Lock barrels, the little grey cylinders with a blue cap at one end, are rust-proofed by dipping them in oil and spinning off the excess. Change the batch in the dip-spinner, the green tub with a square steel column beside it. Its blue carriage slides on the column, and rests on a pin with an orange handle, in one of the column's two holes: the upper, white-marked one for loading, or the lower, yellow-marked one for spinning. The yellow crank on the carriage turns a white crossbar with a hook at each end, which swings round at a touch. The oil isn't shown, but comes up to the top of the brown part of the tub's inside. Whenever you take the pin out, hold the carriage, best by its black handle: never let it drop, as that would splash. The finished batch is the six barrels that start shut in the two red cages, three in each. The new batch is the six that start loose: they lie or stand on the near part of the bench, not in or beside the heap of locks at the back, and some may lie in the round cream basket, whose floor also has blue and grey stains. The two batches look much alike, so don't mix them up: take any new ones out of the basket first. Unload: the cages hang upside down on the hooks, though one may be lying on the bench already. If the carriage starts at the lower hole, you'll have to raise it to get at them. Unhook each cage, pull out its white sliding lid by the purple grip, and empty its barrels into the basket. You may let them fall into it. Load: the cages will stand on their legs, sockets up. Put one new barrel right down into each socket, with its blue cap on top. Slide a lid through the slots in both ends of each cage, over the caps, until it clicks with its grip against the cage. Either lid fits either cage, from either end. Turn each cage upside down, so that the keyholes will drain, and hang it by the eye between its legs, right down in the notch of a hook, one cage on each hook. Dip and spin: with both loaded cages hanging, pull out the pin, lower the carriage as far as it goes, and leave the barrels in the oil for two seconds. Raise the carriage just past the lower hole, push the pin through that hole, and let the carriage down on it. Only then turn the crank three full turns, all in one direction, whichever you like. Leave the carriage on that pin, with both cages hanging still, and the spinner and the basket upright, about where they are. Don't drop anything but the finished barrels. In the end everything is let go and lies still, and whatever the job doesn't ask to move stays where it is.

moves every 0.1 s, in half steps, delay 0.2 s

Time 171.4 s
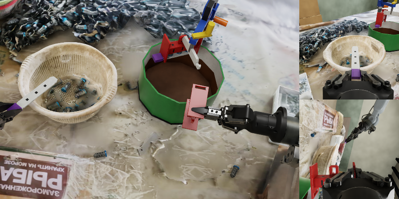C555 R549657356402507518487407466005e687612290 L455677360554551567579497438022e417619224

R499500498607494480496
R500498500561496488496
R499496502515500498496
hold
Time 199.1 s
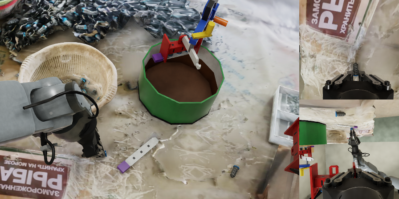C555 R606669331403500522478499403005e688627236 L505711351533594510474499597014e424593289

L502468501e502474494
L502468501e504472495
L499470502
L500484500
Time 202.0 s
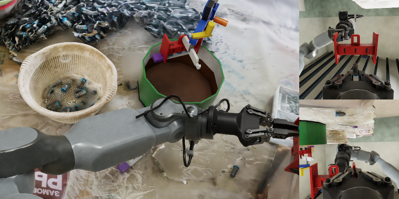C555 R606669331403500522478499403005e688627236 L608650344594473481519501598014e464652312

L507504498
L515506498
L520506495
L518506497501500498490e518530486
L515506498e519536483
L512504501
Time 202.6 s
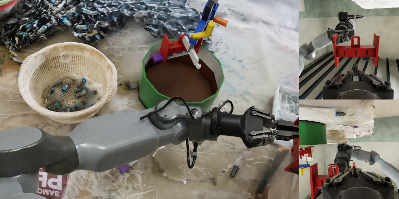C555 R606669331403500522478499403005e688627236 L611650343594473481520500598014e466653312

L512502501
L510504501501498498490
L508506500e511522489
L506510502e511524484
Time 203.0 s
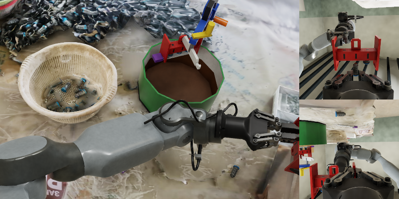C555 R606669331403500522478499403005e688627236 L613651342594472481519499598014e468657310

L503504503
L501506502
L500508500
L500510500
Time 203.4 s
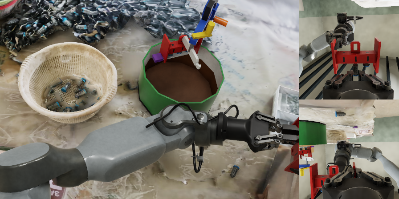C555 R606669331403500522478499403005e688627236 L614652342594471482519499598014e470660308

L502510501e508518486
L502512501e511522484
L499510502
L499510504
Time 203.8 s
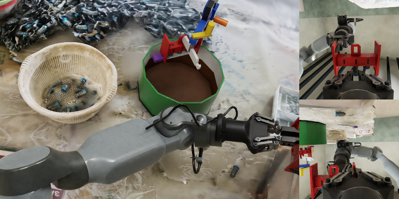C555 R606669331403500522478499403005e688627236 L614654342594471481519499598014e471662307

L499510502
L502506501
hold
hold
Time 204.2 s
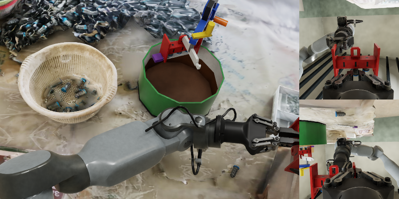C555 R606669331403500522478499403005e688627236 L614656342594471482519499598014e471663306

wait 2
L500500500498500499514
L499500502498500499508
L499500502500500500506
hold
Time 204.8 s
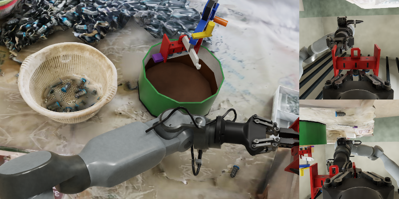C555 R606669331403500522478499403005e688627236 L614656342594471482519500598018e472664306

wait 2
L493498502
L487496503
L482494503
L484492504
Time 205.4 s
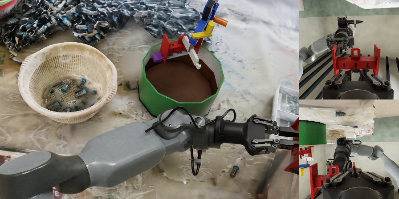C555 R606669331403500522478499403005e688627236 L614656342594471482519500598022e471664306

L487494503
L491494502e497510489
L489484501500500500506e495508488
L487476503498500499506
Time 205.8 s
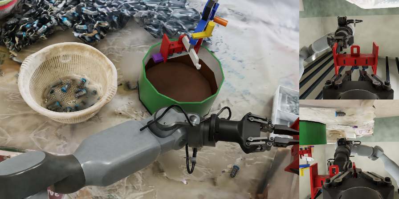C555 R606669331403500522478499403005e688627236 L611656343594471482519499598022e469663305

L485472502500500500505
L489476501
L493486502
L498494501
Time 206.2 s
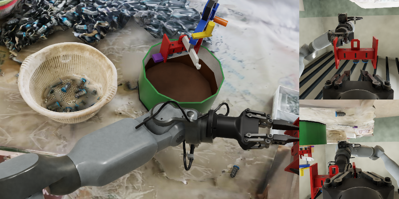C555 R606669331403500522478499403005e688627236 L609652343594472482519500598027e467663304

hold
hold
L499496502496498501500e494496500
L498492508484494504500e478484504
L497498512468490510500e459468505
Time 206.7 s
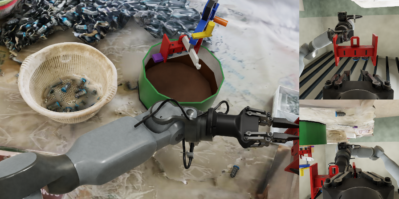C555 R606669331403500522478499403005e688627236 L608651344594471483518500598028e466662304

L493512509456488517500e444452507
L487536501449486525500e435444503
L478564490445484533500e432438498
L469584477445484534500e435438494
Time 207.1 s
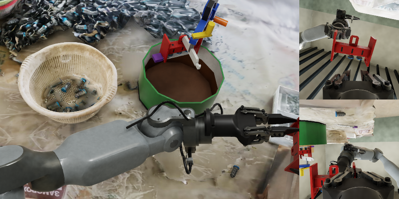C555 R606669331403500522478499403005e688627236 L607653349598478499507527596028e458656305

L465592463451486536500e444444491
L466582459460490531500e457456490
L476548466476496518500e475474493
L491520481492500508500e490488497
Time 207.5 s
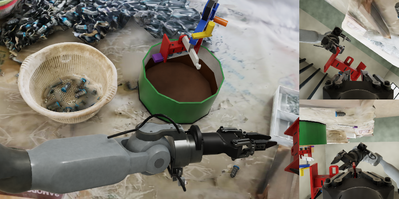C555 R606669331403500522478499403005e688627236 L600670346599505515485560578028e446645304

L500502494
hold
hold
hold
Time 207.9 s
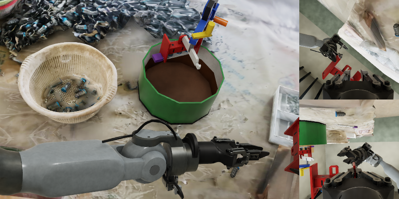C555 R606669331403500522478499403005e688627236 L598675343598512516480564574028e444642303

L501502502e501500502
L507506510495496505500e508498508
L516512525491490510500e516494519
L522516531490488514500e523488529
L527522530486488519500e531484538
L527530530484488527500e536480541
L526536526483488531500e543476547
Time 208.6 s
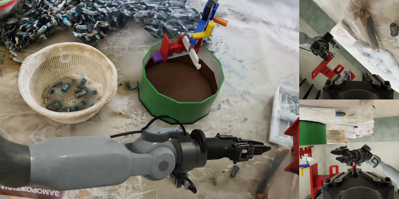C555 R606669331403500522478499403005e688627236 L601678349595522522469567567028e447640308

L520540518484488535500e547470548
L510548507485488539500e551466549
L501548496486490544500e553462548
L490546483487494546500e556460545
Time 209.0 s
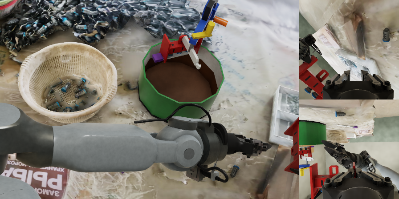C555 R606669331403500522478499403005e688627236 L605687353584547527447565554028e456635317

L482540476491498547500e555456540
L470536473493500548500e554456536
L462528473496500545500e552458531
L456520478499502541500e545460525
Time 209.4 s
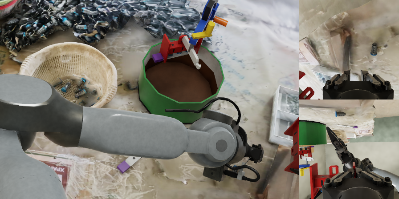C555 R606669331403500522478499403005e688627236 L601698350562575524425547546028e467627326

L458514478500504537500e542464520
L465506484502504532500e537470516
L472502488502502523500e528478512
L483500493501502513500e515488506
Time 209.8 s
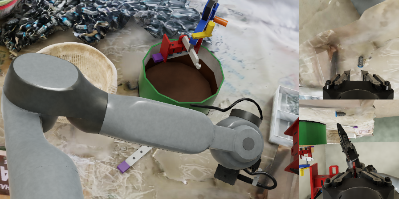C555 R606669331403500522478499403005e688627236 L592702345537590523415524546028e476619331

L492500498e506494502
hold
hold
hold
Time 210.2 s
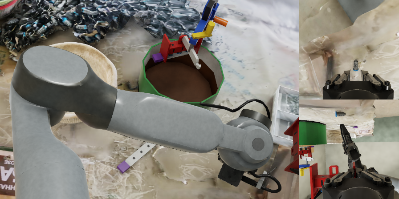C555 R606669331403500522478499403005e688627236 L589702344530593523413517547028e479617332

hold
L504512501500500500495
L507524504500500500495
L509532507
L507530506
L507526506e504538493
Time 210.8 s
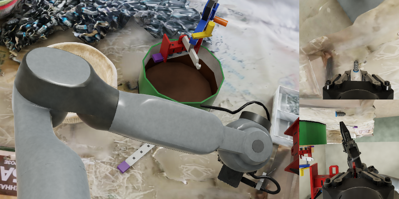C555 R606669331403500522478499403005e688627236 L590704344530593523414516548024e480618332

L507524506500502500500e502542492
L505516504
L503510505
L503508505
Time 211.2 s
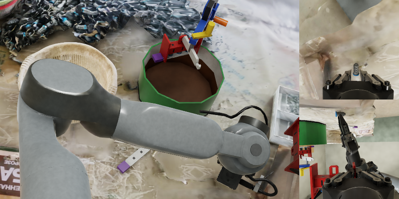C555 R606669331403500522478499403005e688627236 L591709345530593523414516549023e481624331

L501506502500498500477
L500504500500498500477e499516496
L500502500500500500486e499516496
L501502498498500499487
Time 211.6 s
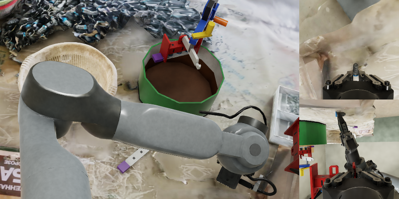C555 R606669331403500522478499403005e688627236 L592710346530593523414516548014e481625331

L500502500500500500487
L500490500
L500478500
L502468501
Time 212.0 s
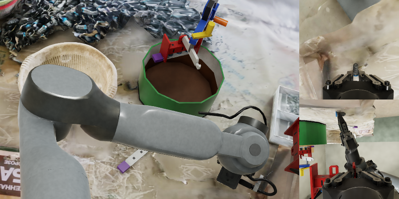C555 R606669331403500522478499403005e688627236 L592710346530593523414516548014e481626330

L501466502
L499468502e494504498
L499470502e495508496
L502484499
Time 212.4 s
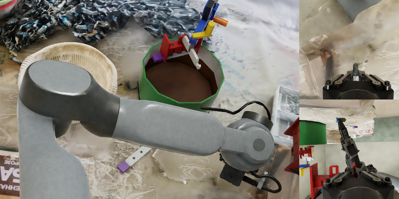C555 R606669331403500522478499403005e688627236 L592705346530593523414516548014e480624331

L502494499
hold
hold
L504488499505506491490
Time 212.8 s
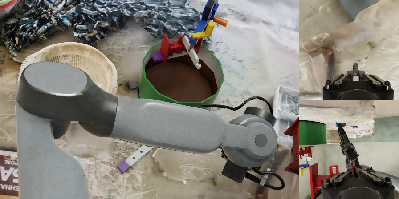C555 R606669331403500522478499403005e688627236 L592702346530593523414516548014e479625330

L509476496509512482490
L506476493507512481490
L507476491507514481490
L508474494510514478490
L506478493509512482490
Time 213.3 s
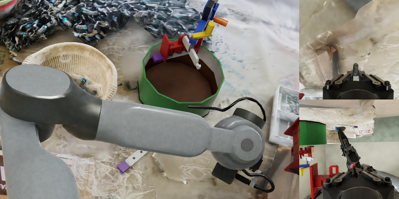C555 R606669331403500522478499403005e688627236 L593698346542587525420523556014e472625328

L507478490509512482490
L508474492510514478490e456514473
L504480493507512481490
L504480493509512482490
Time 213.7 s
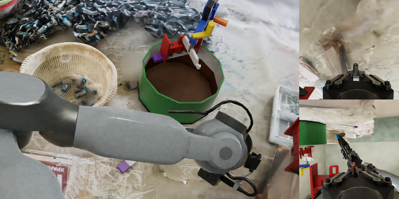C555 R606669331403500522478499403005e688627236 L595692345557578527430529565014e463626324

L508474494512514478490
L504480493507512481490
L504480493507512481490
L508474494510514480490
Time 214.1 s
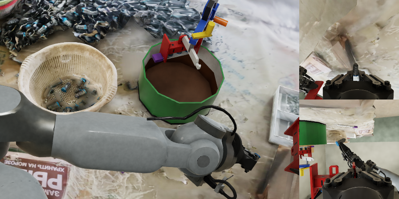C555 R606669331403500522478499403005e688627236 L597687344570566526441533574014e455628319

L504482495509512484490
L505480497509512482490
L505478497510512478490
L502482499509510482490
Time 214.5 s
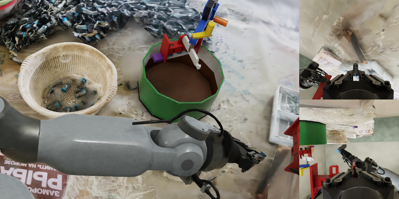C555 R606669331403500522478499403005e688627236 L599681343581554522454535581014e450629315

L502482499509512484490
L507476498510514480490
L503484503509510482490
L502484501509510482490
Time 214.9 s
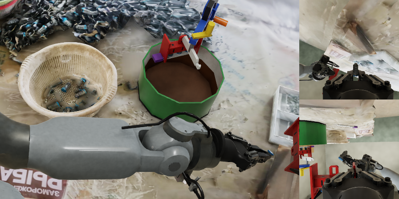C555 R606669331403500522478499403005e688627236 L600675341590540517467535588014e447630312

L504478499510512480490
L504484501509512482490
L504484501509512482490
L504480499512512480490
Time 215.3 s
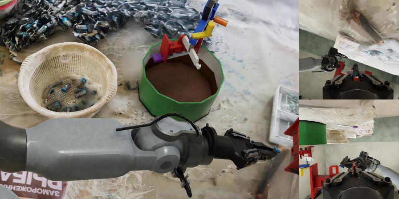C555 R606669331403500522478499403005e688627236 L602670341596525511481532593014e445632310

L506482502509510482490
L506480502509512482490
L506476500512514480490
L505480504509510482490
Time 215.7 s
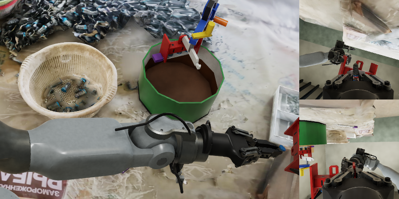C555 R606669331403500522478499403005e688627236 L603665339599511503494528596014e447635310

L506480502509510482490
L506476500512514480490
L506480502509512482490
L505482505509510482490
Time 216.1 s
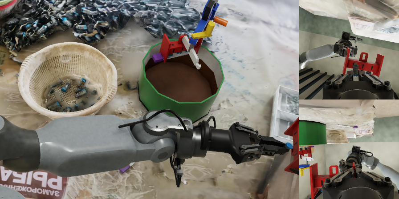C555 R606669331403500522478499403005e688627236 L604660338600497494507520598014e450638311

L506478500512512478490
L506480502509510482490
L505482504509512482490
L506476502512514478490
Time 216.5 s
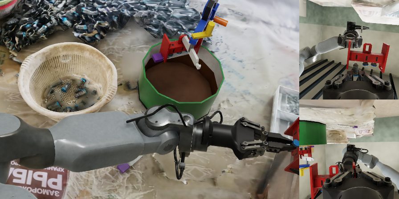C555 R606669331403500522478499403005e688627236 L606654337597483484518511598014e456642313

L507480504509510482490e537546494
L502494507504504493490e518538486
L500500508
hold
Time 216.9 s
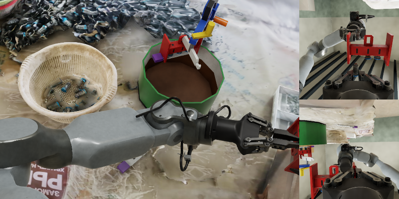C555 R606669331403500522478499403005e688627236 L607650336593473474527502596014e462647314

hold
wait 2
L507504496
L516506494
L518506495498498501490
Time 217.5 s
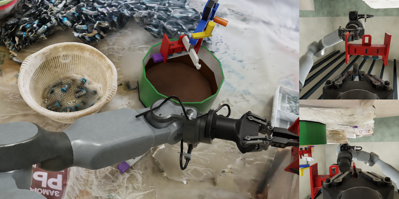C555 R606669331403500522478499403005e688627236 L607650337593472474527502596014e463649313

L516506496e510526486
L514506494e511530484
L512500495
L511502499
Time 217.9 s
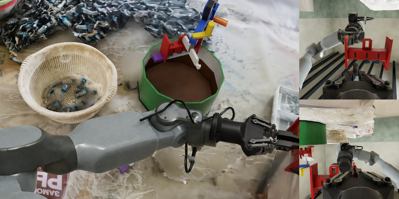C555 R606669331403500522478499403005e688627236 L610651336593473475527503596014e465652313

L511504499
L506504500e507518490
L504506499e504520487
L502506501
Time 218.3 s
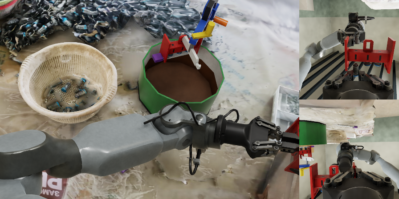C555 R606669331403500522478499403005e688627236 L612652336593473475527502596014e467654312

L502504499
L502506501
L500508500
L500512500e504518487
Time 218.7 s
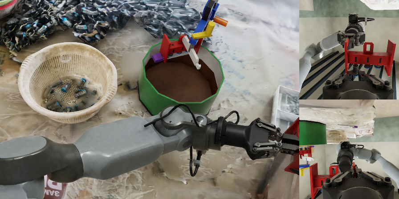C555 R606669331403500522478499403005e688627236 L613653336593473475527503596014e468657310

L500512500e504520485
L499508502
L499508502
L500510500
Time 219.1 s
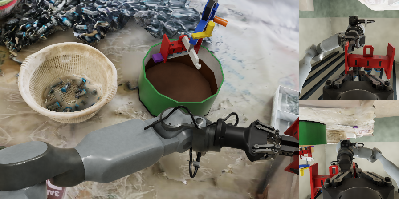C555 R606669331403500522478499403005e688627236 L613655335593473475527503596014e468659309

L500508500
L501504498
Le502510492
Le500510492
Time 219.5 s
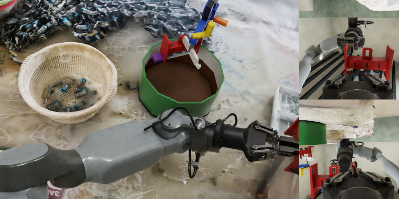C555 R606669331403500522478499403005e688627236 L613656336593473475526503596014e469660308

hold
hold
hold
hold
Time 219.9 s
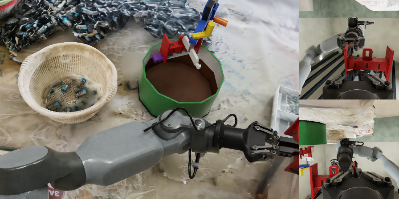C555 R606669331403500522478499403005e688627236 L613656336593473475526503596014e469661307

L500500500499500502514
L500500500499500502508
L499500502500500500506
hold
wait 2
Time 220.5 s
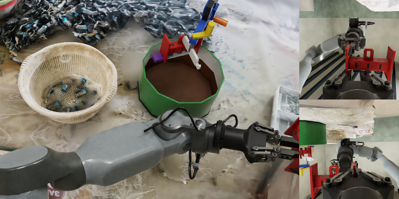C555 R606669331403500522478499403005e688627236 L613656335593473475527503596022e469661307

L493498504
L486496504
L481494507
L484494506
L486494504
L491496502
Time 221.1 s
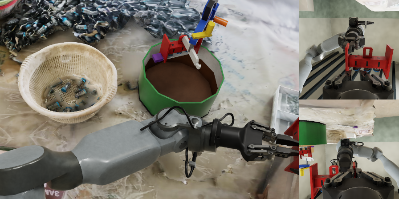C555 R606669331403500522478499403005e688627236 L611656336593473475527503596022e467660307

L491486504500500500513e492504492
L487478503499500502513e488500492
L484472504500500500509
L489478501
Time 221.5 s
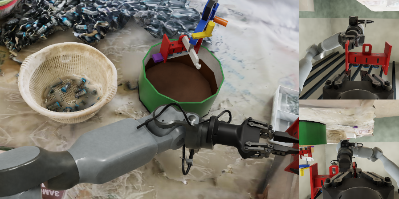C555 R606669331403500522478499403005e688627236 L609654337593474475527503596028e466660306

L496486501
L498496501
hold
hold
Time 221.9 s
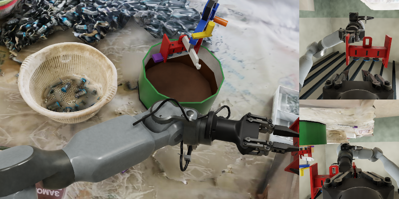C555 R606669331403500522478499403005e688627236 L607651337593473475527503596034e464659306

L493504504498498501500e488496497
L475514510490492506500e467484493
L451530518480486511500e436468484
L427546523471480515500e414450474
L402562531462472518500e397434461
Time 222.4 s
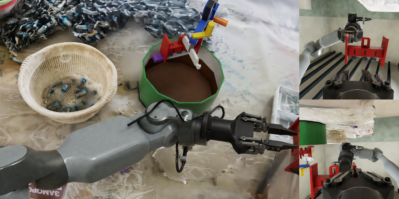C555 R606669331403500522478499403005e688627236 L603653339595474481522509597034e459657304

L379578533452464522500e384422445
L356592533446454524500e384412426
L335600525441448525500e390406411
L321606510435444524500e402404398
